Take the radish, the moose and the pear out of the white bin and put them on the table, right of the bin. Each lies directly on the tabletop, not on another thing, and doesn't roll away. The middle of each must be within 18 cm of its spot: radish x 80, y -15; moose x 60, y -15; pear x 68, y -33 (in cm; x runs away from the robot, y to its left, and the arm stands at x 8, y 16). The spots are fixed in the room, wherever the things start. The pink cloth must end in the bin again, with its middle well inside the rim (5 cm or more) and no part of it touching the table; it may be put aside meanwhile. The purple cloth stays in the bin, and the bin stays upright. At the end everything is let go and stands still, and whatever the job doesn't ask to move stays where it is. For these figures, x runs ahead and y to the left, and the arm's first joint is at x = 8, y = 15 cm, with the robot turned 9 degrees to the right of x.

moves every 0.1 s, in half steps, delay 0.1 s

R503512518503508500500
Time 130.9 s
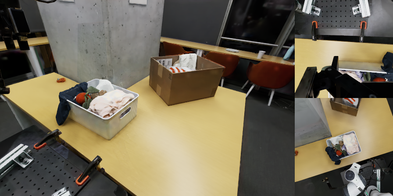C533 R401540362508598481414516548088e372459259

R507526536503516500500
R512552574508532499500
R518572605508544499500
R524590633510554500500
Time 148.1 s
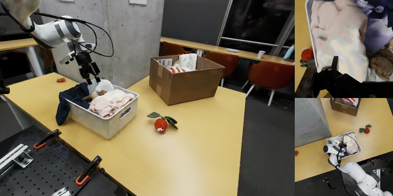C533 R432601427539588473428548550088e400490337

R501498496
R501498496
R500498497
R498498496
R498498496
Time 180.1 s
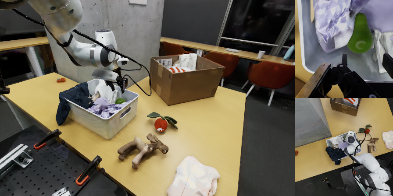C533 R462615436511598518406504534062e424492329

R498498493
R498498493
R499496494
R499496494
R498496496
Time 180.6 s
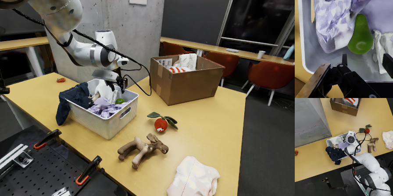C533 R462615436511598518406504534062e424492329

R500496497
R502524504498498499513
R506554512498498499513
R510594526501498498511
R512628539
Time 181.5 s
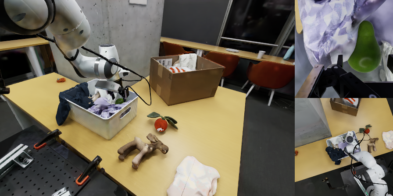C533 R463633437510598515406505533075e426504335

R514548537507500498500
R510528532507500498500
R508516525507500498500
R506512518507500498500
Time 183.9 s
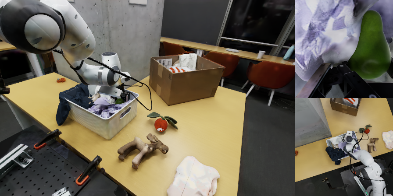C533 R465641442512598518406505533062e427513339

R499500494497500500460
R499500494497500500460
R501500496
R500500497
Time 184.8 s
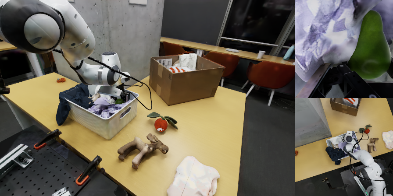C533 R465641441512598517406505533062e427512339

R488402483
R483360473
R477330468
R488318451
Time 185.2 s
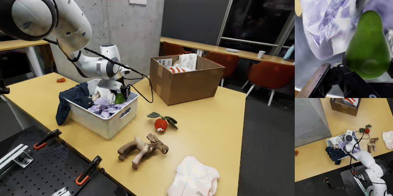C533 R466628442514598517406508533062e425504336

R501316439502500507490
R546362411502508507490
R583406392502514507490
R613462380503518505490
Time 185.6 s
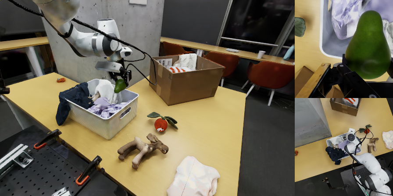C533 R471602435516597516407509537062e423488326

R626500383505518507490
R631520390506518505490
R634524402507516503490
R636520409512516502490
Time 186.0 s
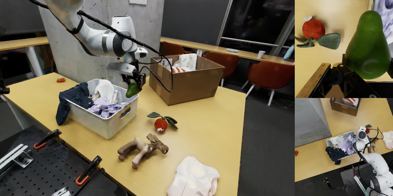C533 R494600413517598512413509549062e428483317

R638518416512516502490
R640520420513516500490
R644524424513516500490
R651526429513516500490
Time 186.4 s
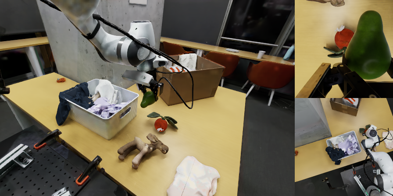C533 R513601398519598510419509557062e433484312

R657526434514516499490
R660538437513518497490
R661550438513522497490
R654578447513520497490
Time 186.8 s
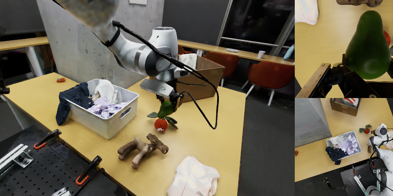C533 R534604382521597509426510566062e440489308

R647602455513516497490
R626638471513508497490
R612662486513502497490
R589676505513500497490
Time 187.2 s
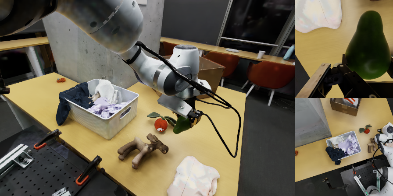C533 R551617370522597507433510573062e450501307

R570680518511498496490
R553656527511498496490
R543630533512496494490
R537596530511496493490
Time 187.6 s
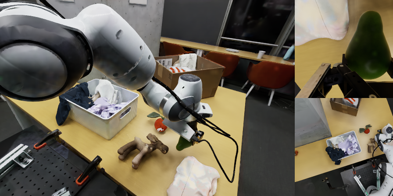C533 R557641368520598507433509574062e457520309

R534570528511496493490
R530542527511498493490
R528524523509498495490
R523512519509498495490
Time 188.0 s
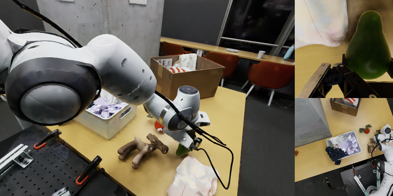C533 R559651370521597508433509574062e458531310

R520508516508498496490
R516510513508498496490
R514512511508498496490
R511512509507498498490
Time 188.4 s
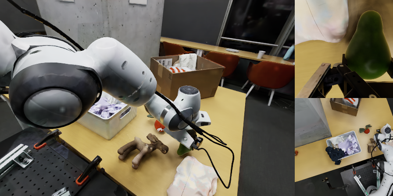C533 R561651371522597509433508574062e458533310

R508510506504498498490
R506506502
R504500501
hold
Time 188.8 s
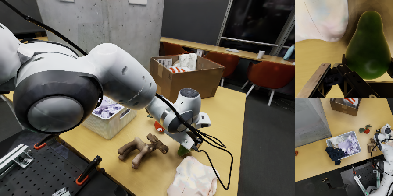C533 R562653372523597512432507573062e458535311

hold
hold
hold
R497500497
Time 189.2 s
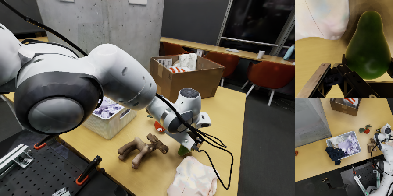C533 R562652372523596512432507573062e458536310

R497500497
R497500497
R497500497
R497500497
R497500497502500501516
R497500497502500501516
R496500499502500501516
R494500501502500501511
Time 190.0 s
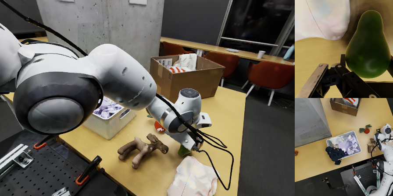C533 R562652372523596512432507573071e458536310

R493500502
R493500502
R496498502
hold
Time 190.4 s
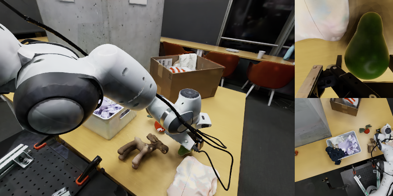C533 R562652372523597512432507573078e458536310

hold
R500496497
hold
hold
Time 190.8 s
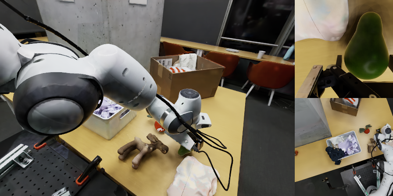C533 R562652372523596513432507573078e459535310

R493470497
R485444493
R475402477
R465368461
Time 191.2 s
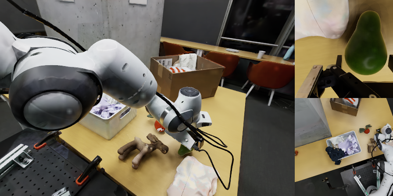C533 R562649372524596513432507573078e458530309

R444368426492500501500
R426380398486498499500
R403420369465492492500
R389454348447486486500
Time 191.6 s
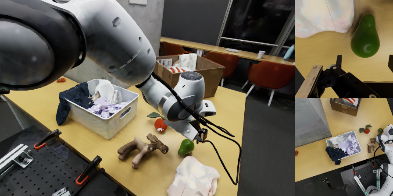C533 R557631364525596511432509573078e455511307

R383478343438486481500
R381488352438486478500
R400496382447488480500
R424502407457490480500
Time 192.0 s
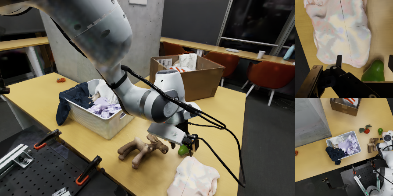C533 R539629338532593482427536558078e442494312

R456516443473494486500
R484530469486496489500
R508520491493498489500
R526510500496498489500
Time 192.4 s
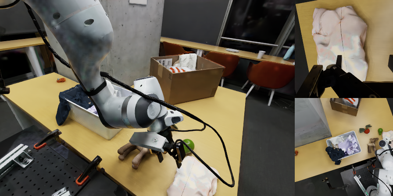C533 R529633330534590474427543553078e436491317

R532502508496498489500
R534498515496496489500
R533496517496496489500
R533496517496496489500
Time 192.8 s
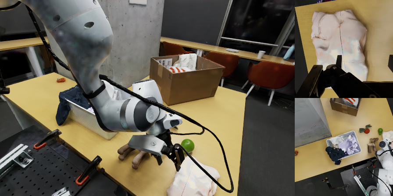C533 R529633329535590473427544553078e436491317

R531498515496498492500
R526502513497500495500
R519504508
R513504500
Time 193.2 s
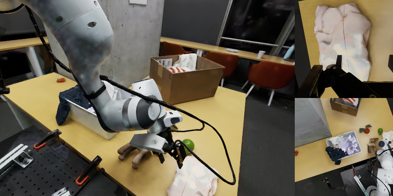C533 R532633331538588473428547551078e436492319

R505502497
R501498496
R497496495
R495494496
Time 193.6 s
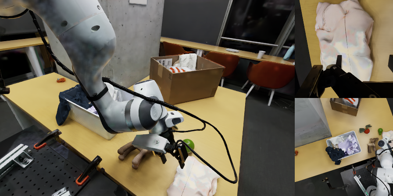C533 R534634331539588473429548551078e436494320

R495496496
R494496498
R494496501
R494496501
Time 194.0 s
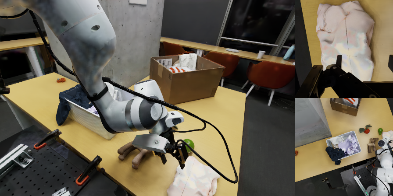C533 R534634330539588472429548551078e436494320

R494496501
R496496502
R494496501
R494498501
R494500501
R494502498
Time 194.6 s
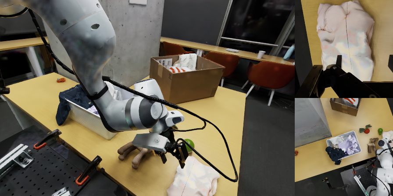C533 R534633331539588472429548551078e436494320

R495502496
R495502496
R497500497
hold
hold
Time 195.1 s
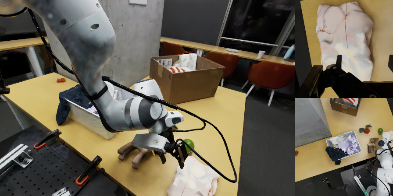C533 R533633330538588472429548551078e436493320

hold
hold
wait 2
R514524499500498500492
R525546495503498500492
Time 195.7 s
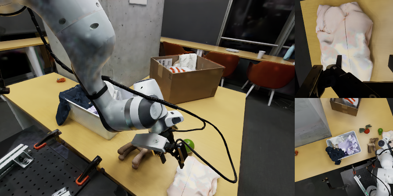C533 R533633330538588472429547552077e436494319

R542576490503498500494
R559602488
R563604489
R562600494501496496500
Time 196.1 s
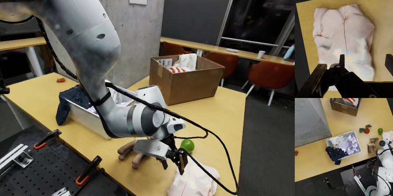C533 R535640327537589472428546552070e440498319

R554584500501494496500
R546570507501496496500
R538550513
R531534515
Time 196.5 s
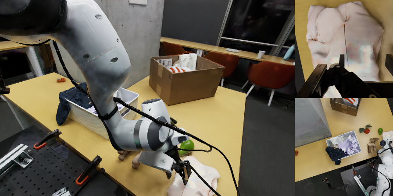C533 R540650324537588471428547551070e445507319

R526524516
R521518515
R518518512
R515518510
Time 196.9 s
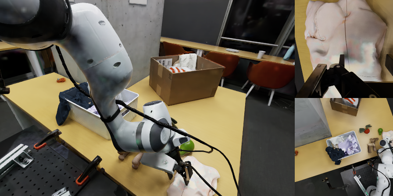C533 R542651325538588472428547551070e446509320

R511514506
R507508501
R504502498
R503496497
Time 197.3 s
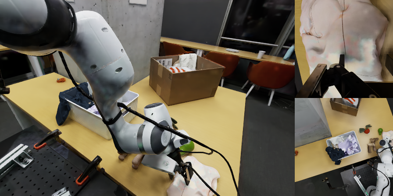C533 R543654327538588473428547551070e447512320

R500494497
R498494499
R497494497
R496496499
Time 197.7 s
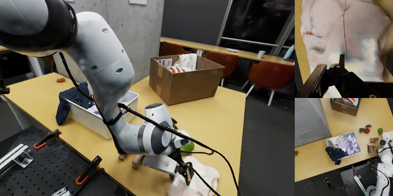C533 R544654326539588473428547551070e447513320

R496496499
R496496499
R496496499
R496496499
R496496499500500500460
R496496499500500500460
R496496499500500500460
R496496499499500502460
